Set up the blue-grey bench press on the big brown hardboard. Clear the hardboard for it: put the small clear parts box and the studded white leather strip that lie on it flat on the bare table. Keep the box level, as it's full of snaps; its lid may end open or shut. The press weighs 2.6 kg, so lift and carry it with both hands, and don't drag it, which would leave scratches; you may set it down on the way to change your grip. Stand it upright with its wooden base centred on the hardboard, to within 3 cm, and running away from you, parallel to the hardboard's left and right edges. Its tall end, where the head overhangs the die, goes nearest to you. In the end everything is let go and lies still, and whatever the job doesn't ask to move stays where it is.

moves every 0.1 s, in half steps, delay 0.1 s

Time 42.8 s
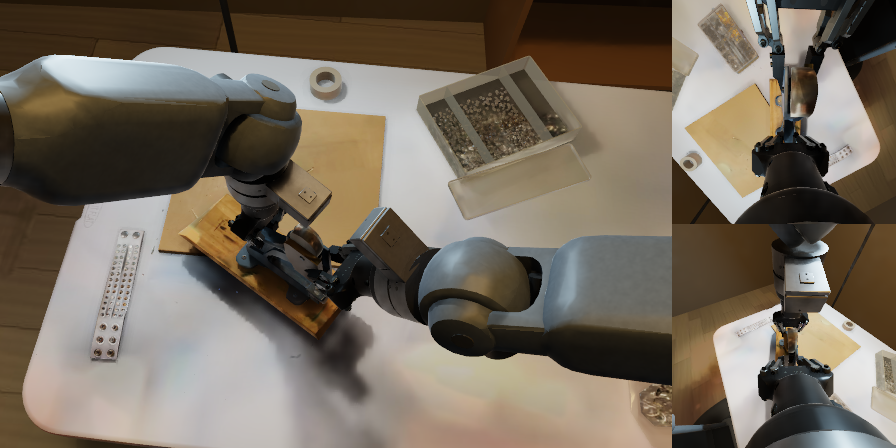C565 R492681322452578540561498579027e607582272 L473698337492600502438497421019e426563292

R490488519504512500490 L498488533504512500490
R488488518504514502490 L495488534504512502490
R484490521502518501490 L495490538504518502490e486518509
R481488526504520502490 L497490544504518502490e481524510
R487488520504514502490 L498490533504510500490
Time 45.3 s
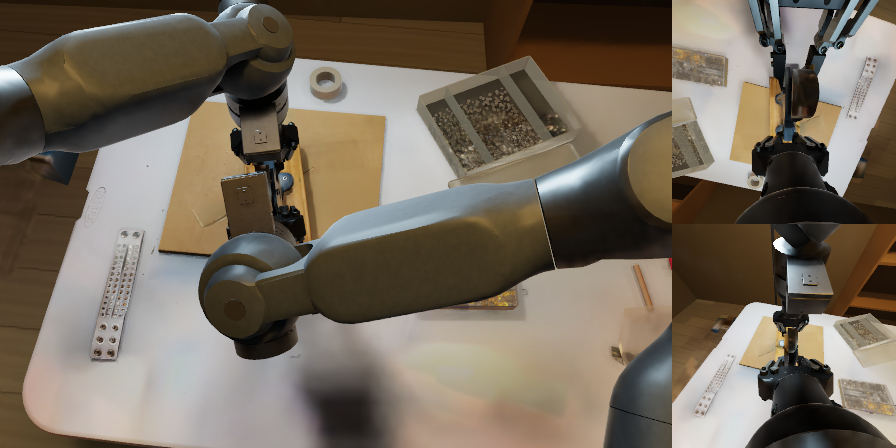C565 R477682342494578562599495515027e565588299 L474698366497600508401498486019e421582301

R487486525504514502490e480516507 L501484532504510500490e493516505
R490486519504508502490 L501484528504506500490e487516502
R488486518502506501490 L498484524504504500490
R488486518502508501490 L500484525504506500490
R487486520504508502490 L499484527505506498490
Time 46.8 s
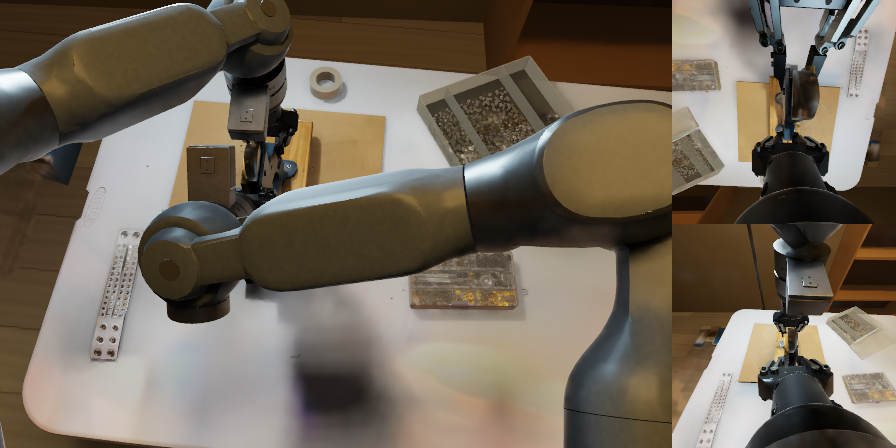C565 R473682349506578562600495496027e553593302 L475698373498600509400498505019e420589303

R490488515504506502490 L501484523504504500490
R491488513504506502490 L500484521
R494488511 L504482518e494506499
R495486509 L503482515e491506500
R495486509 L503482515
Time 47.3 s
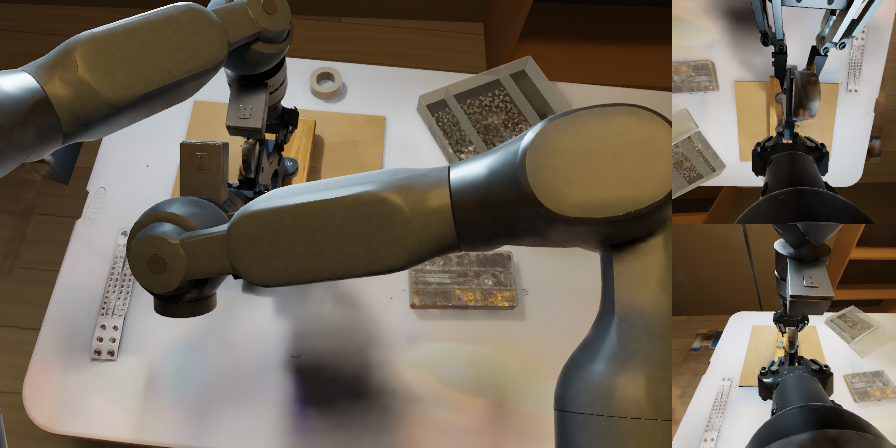C565 R472682350509578563600496492028e551595303 L474699375498600509400497508019e420590304

R495486509 L503482515
R495486509 L500482516
R494488506 L502484513
R495492504 L502488510
R496496500 L502494505
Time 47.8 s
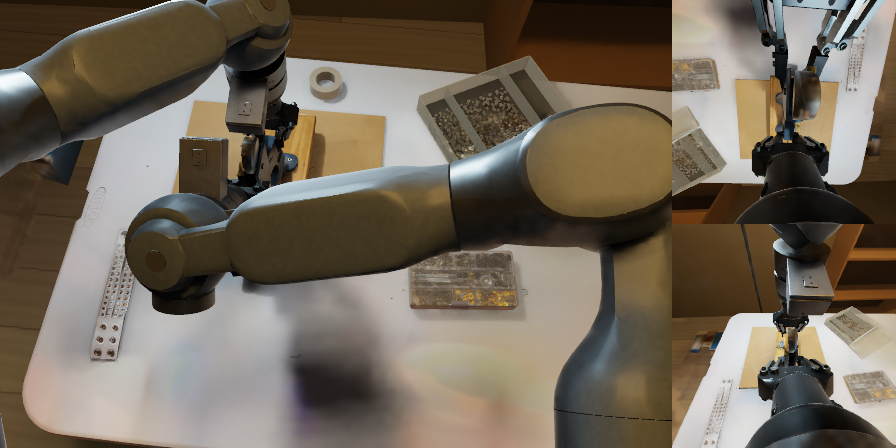C565 R472680352509577563600496491028e551595303 L475697376498599511400497508019e420591304

R496498498 L503496504
R496498498 L501496503
R496498498 L501498503
R496502500 L501500503
R496506500 L500504504
R496510500 L500508504
R496512500 L501512503
R496514498 L501512503
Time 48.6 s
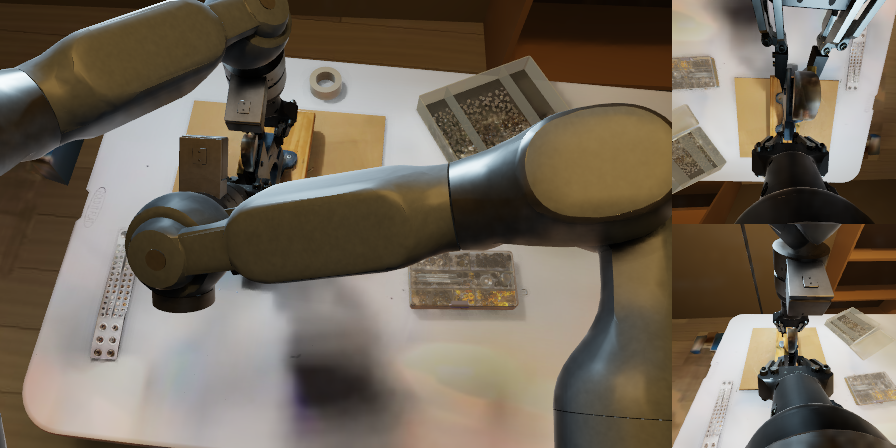C565 R472681352509577564600496491027e550595303 L474697377498599511400497507019e420591304

R496512498 L501508503
R496512498 L501508503
R496514498 L504510502
R496514498 L504512502
R496514498 L504512502
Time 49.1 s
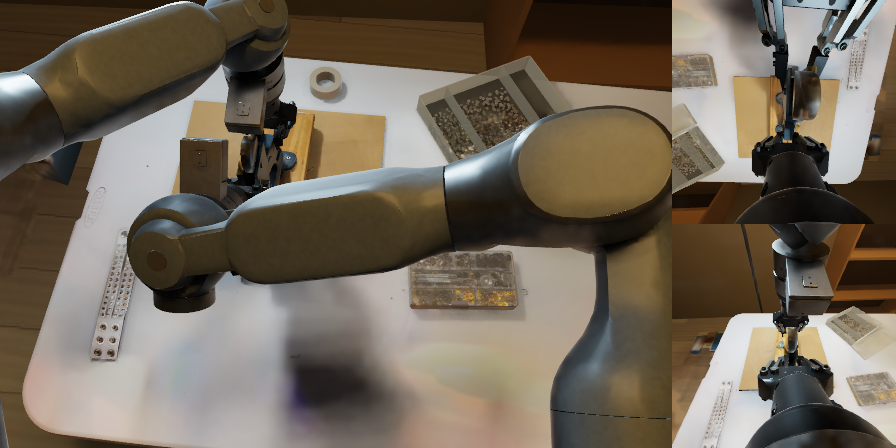C565 R472683353509577564600496491027e550596303 L474699377498599511400497507019e420592304

R496516498 L501512503
R496514498 L502510501
R497514496 L503510499
R497514496 L503512499
R497516496 L503512499
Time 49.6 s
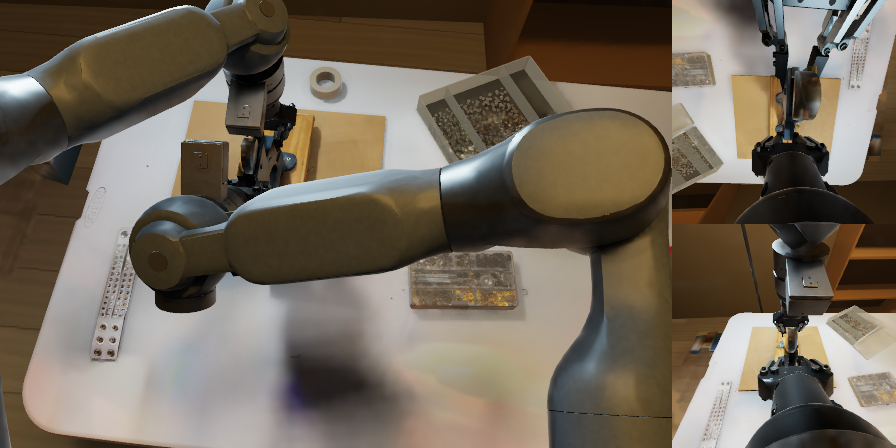C565 R471685354509577564600496491027e549597303 L474701378498599511400498507019e420593304

R497516496 L503512499
R497516496 L503512499
R498516495 L503512499
R498514495 L504510497
R498514495e504514502 L503510499
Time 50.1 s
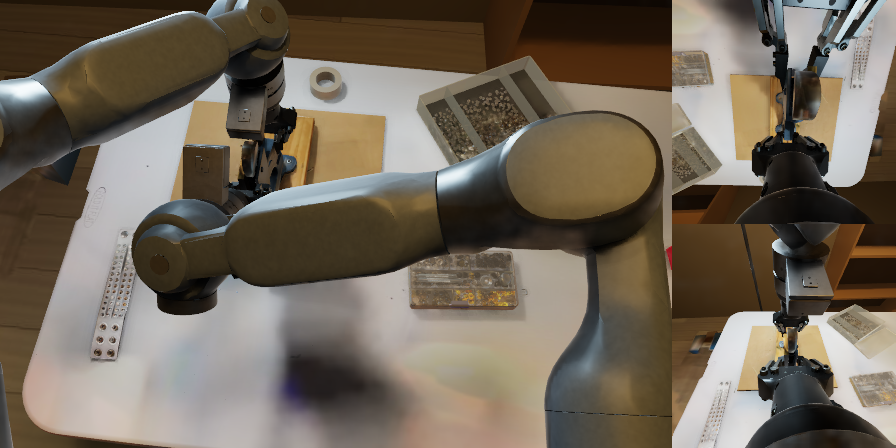C565 R471687354509577564600496491027e549598304 L474703378498599511400498507019e420595305

R498514495e504516502 L503512499
R498516495 L504512497
R498514495 L504510497
R498514495 L503510499
R498516495 L504512497
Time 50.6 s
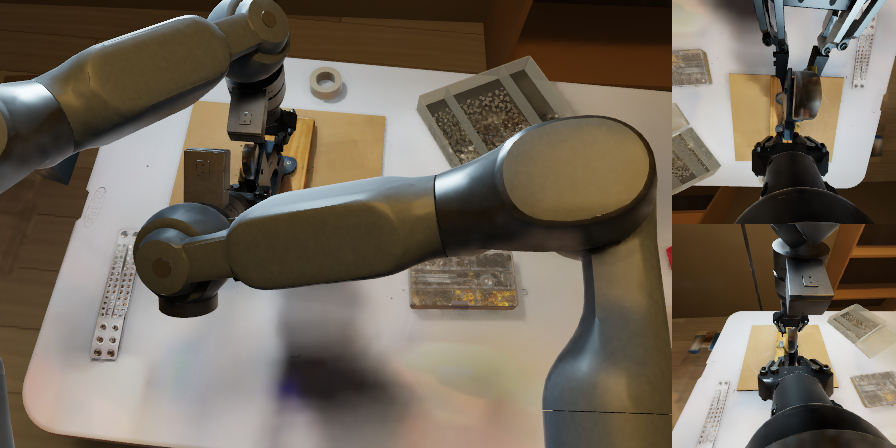C565 R471688354509576564600496491027e549600304 L474705378498599511400498507019e421595305

R499518493 L505514496
R499518493 L503516495
R499514493 L504514493
R498510495 L502512492
R498508495 L502512492
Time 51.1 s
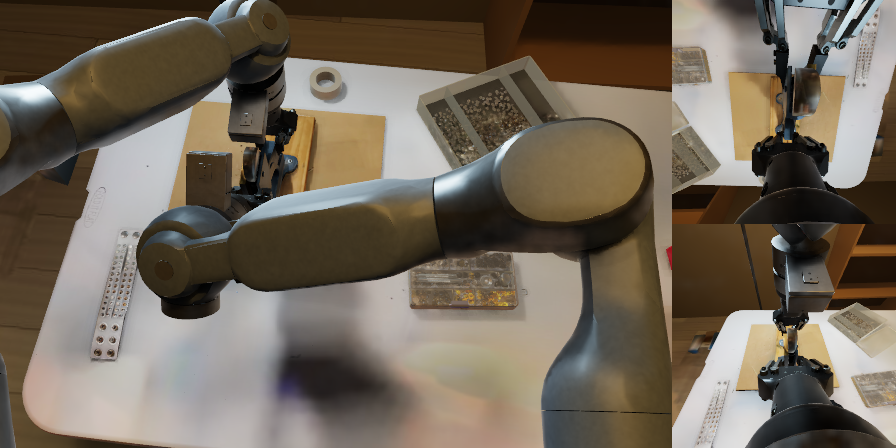C565 R471690354509576564600496491027e549601304 L474705379499599512400498507019e421596305

R498508495 L502512492
R498508495 L502512492
R498508495 L502512492
R498506495 L502510492
R498506495 L502510492
R498506495497498501540 L502510492498502499540
R498506495497498501540 L502510492498502499540
R504504497498500499540 L503512486496502500540
R505500503500502500529 L499516486495502502537
R502482488500502500515 L498496487499502502524
R499464472500500500507 L498474490502502501513
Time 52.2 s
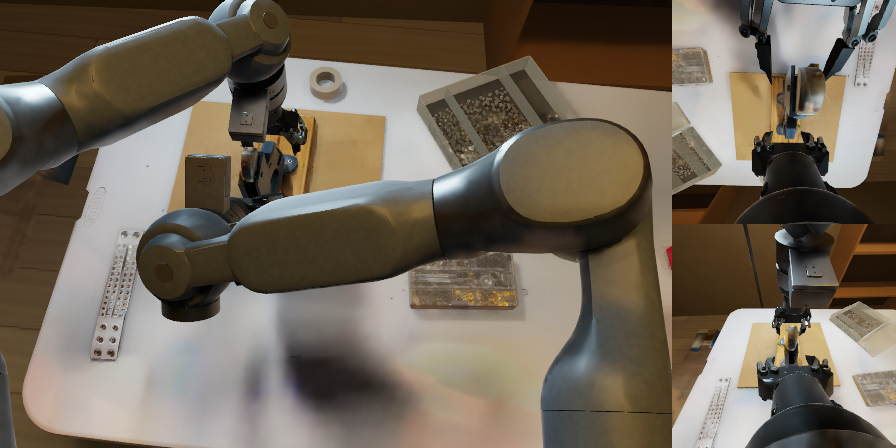C565 R471691352508577563600497492075e549601304 L474705379499599512400498507072e421595305

R492444460 L498448490
R493436453 L500438491503500499500
R493442458 L502434492
R495450463 L501436489504502500500
R497472480e493468492 L502458492
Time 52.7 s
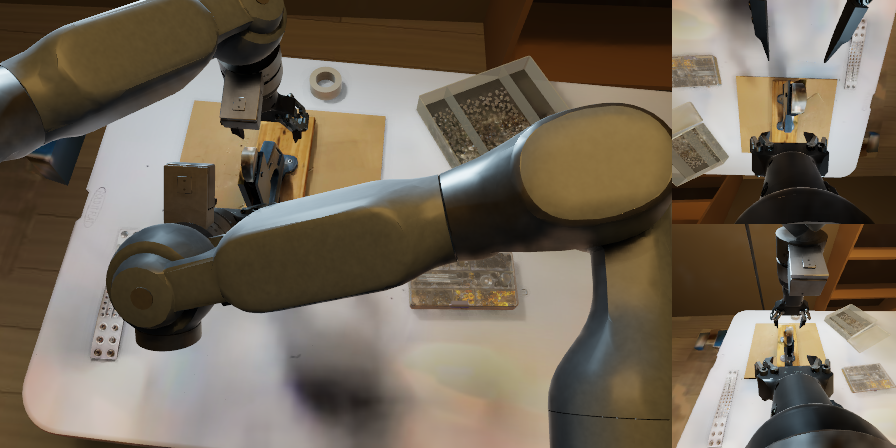C565 R470678342508577563600496492079e549594303 L474692377499599515400498507080e418588302

R497488496e494478494 L504482493
R501498503 L501494494
L499490497
L499490497
L500490496
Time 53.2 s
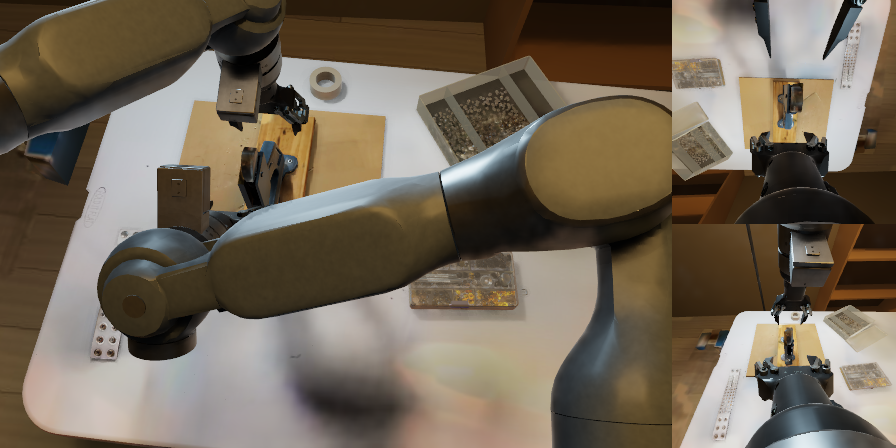C565 R469676340508577563600497492079e548591302 L474686377499599516400498508080e416584301

L500490496
L500490496501500498500
L500492496
L500494496
L502498496
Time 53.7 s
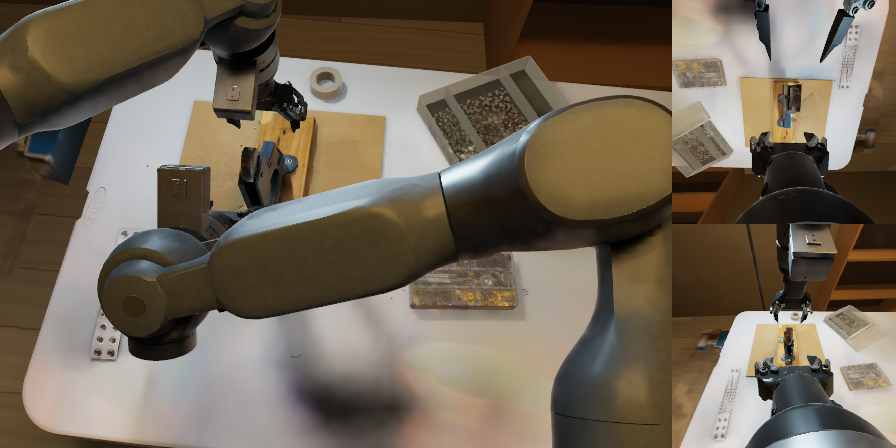C565 R469676340508577563600497492079e548591302 L474684376499599517400498507080e415583300

hold
hold
hold
hold
hold
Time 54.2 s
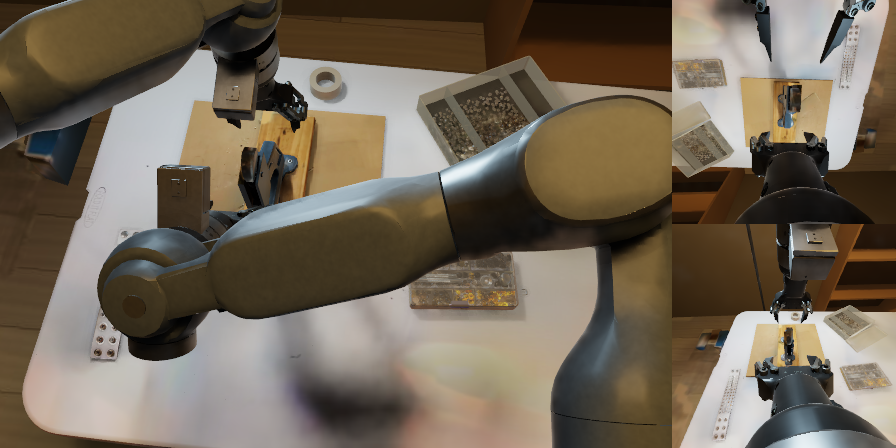C565 R469676340508577563600497492079e548591302 L474684376499599517400498507080e415583300

hold
hold
hold
hold
hold
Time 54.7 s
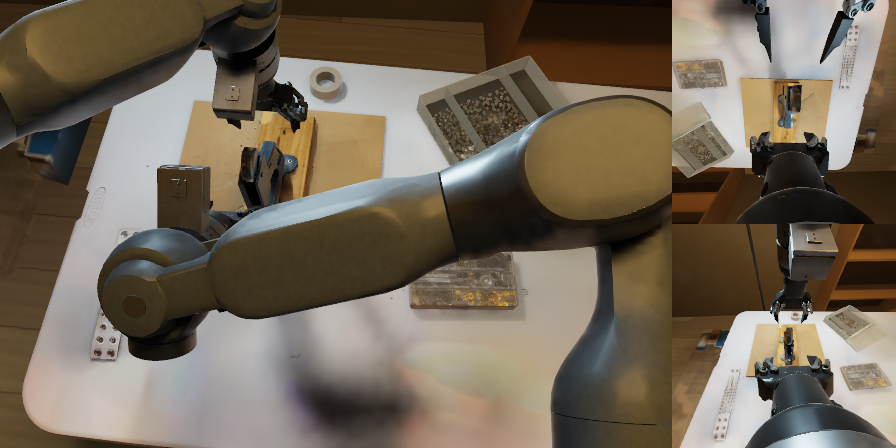C565 R469676340508577563600497492079e548591302 L474684376499599516400498507080e415583300

hold
hold
hold
hold
hold
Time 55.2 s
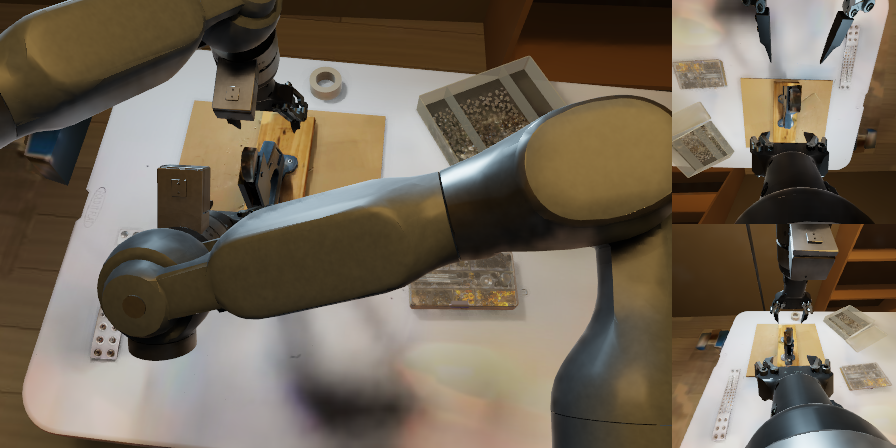C565 R469676340508577563600497492079e548591302 L474684376500599516400498507080e415583300

done
